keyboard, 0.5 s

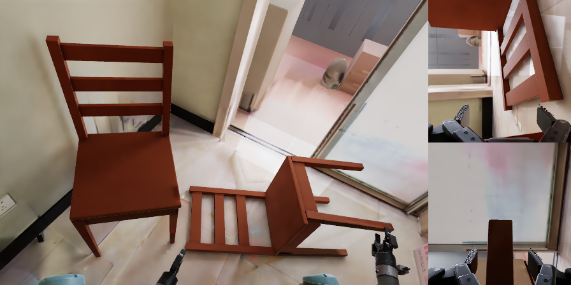R 972 1041 489, 34 0 94, 0 100 0, 66. L 59 1290 419, 41 19 89, -9 98 -17, 87. Camera 1447, 12 74 67, 99 -16 0

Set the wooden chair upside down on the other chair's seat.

R> d3 r2 w17 x14
